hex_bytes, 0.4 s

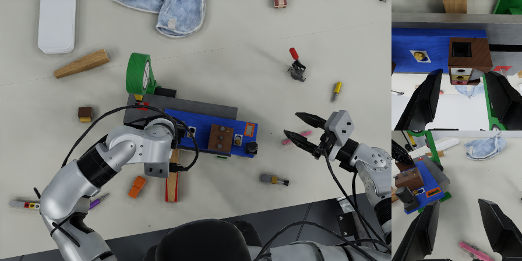R 209 814 228, -80 25 54, 59 18 79, 44. L -58 828 235, 9 87 49, -99 0 17, 49. Camera 926, 0 97 26, 100 0 0

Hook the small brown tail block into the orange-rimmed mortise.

8008008008008008007237F083D6DF8457ED71362C
